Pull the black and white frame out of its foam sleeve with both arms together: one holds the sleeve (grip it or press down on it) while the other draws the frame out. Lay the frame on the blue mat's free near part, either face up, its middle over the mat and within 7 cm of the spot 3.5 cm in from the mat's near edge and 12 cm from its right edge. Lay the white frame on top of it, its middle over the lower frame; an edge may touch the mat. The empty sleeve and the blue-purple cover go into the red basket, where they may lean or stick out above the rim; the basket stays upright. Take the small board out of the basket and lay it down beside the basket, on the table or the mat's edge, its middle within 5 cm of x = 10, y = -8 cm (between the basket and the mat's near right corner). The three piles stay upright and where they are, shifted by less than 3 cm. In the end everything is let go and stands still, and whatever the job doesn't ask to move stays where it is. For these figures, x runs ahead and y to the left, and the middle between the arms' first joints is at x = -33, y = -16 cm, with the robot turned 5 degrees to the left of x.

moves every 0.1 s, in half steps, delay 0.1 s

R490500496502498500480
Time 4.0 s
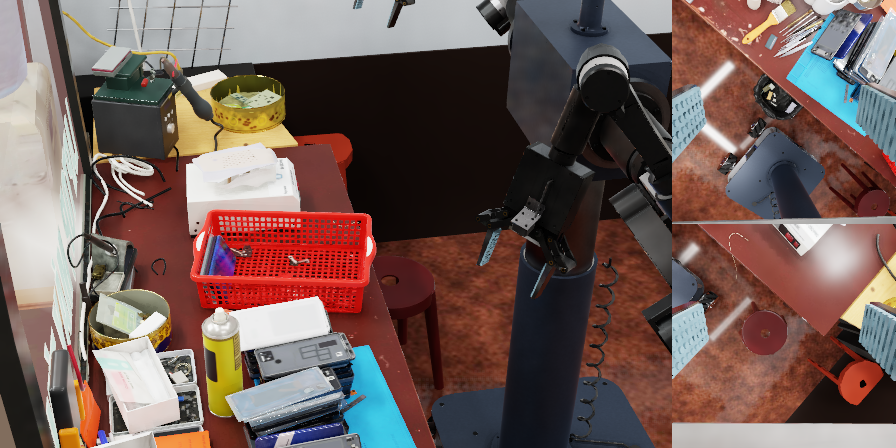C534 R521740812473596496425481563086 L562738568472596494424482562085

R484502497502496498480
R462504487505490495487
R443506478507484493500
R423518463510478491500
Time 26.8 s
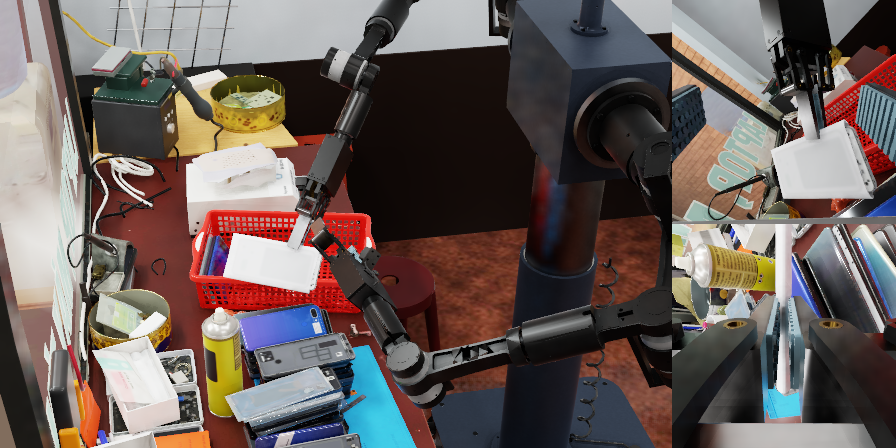C534 R481791671456570443525570567005 L496771647465498594566571526085

R499480528519544495495 L466562498519486459500
R501476531517544495495 L469556517516488468500
R505474529515546494495 L470548531512490476500
R507476530514548492495 L475534542506496487500
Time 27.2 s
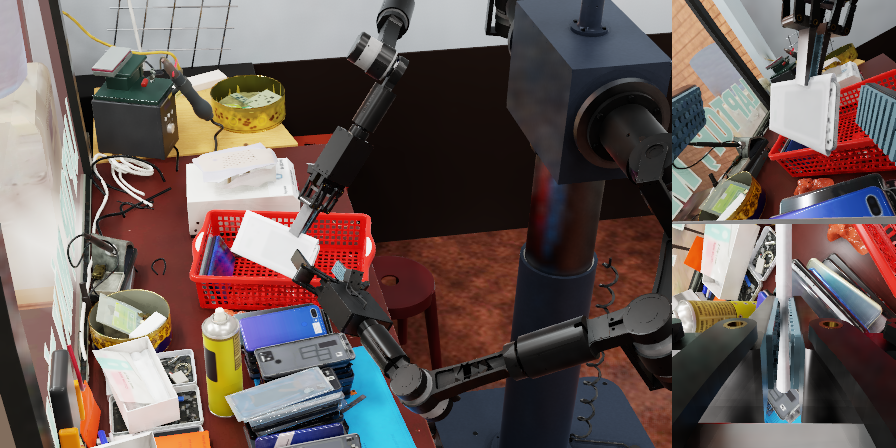C534 R482787678445578470551560562005 L489783650456497590578549539085

R511480528514546490495 L479524551503498494500
R510484526514542490495 L483516550
R508488524512538490495 L487512542
R508492515507526493495 L489508529
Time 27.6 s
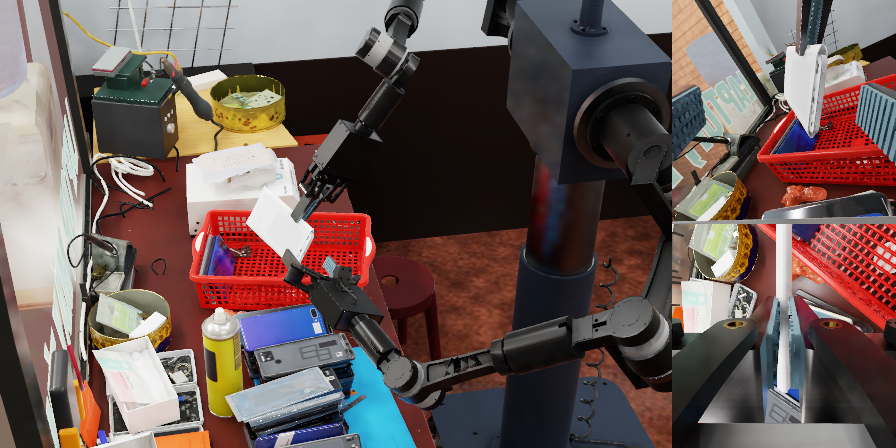C534 R483784685446584497574549546005 L485787659455497589578547541085

R507494507505516495495 L493504519
R504498503502508498495 L496502510
hold
hold
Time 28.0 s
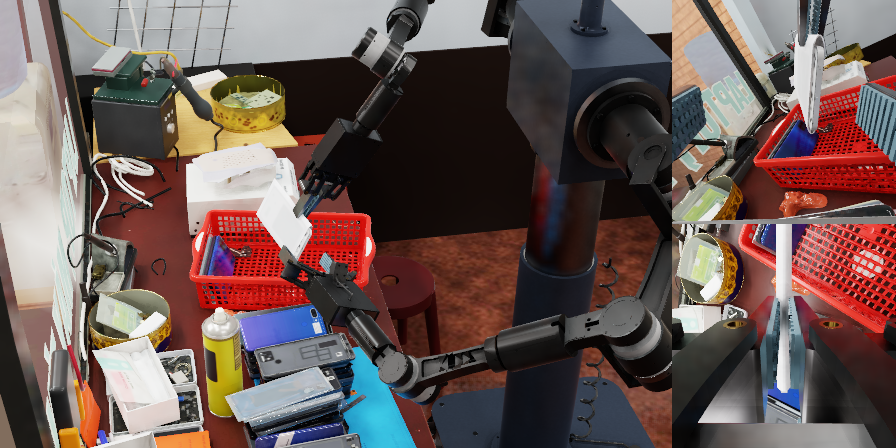C534 R483783686447585502578547541005 L484787661455497589578547541085

hold
hold
L503504505500502500460
L507508509502502502460
L512516524503502505460
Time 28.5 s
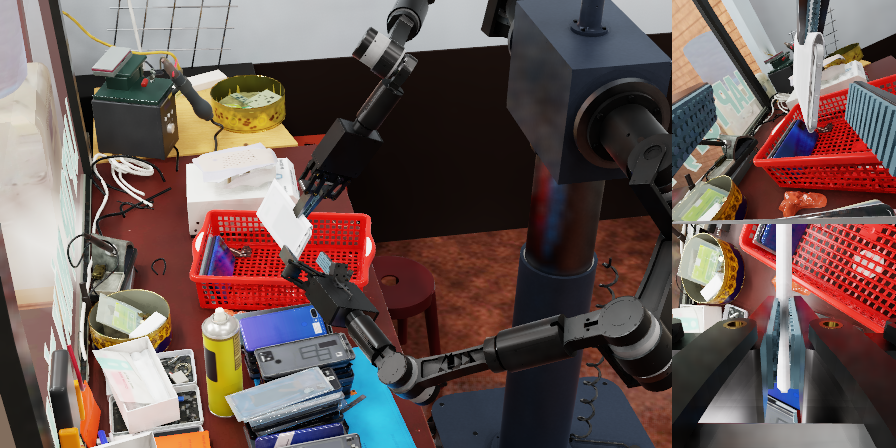C534 R483783686447585502578547541005 L484788662456497590578547540066

L517524533505502505467
L508518538506500503487
L497510540
L493504529
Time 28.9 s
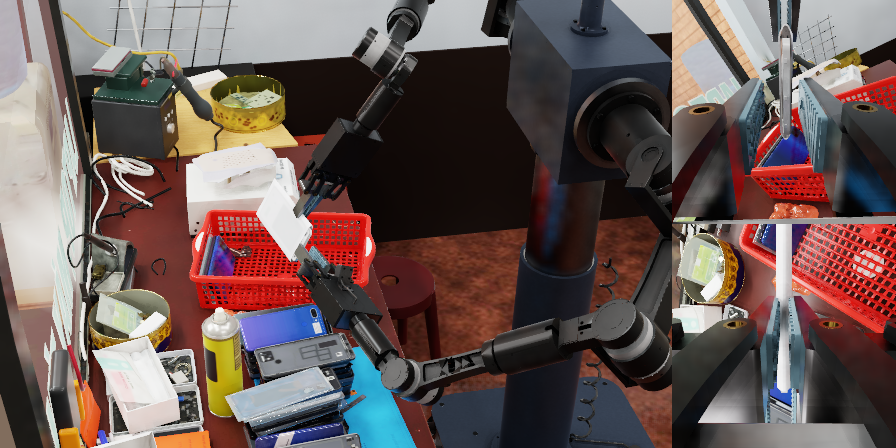C534 R483783686447585502578547541005 L486792670456493590577548541022

L492500521
L496500511
hold
hold
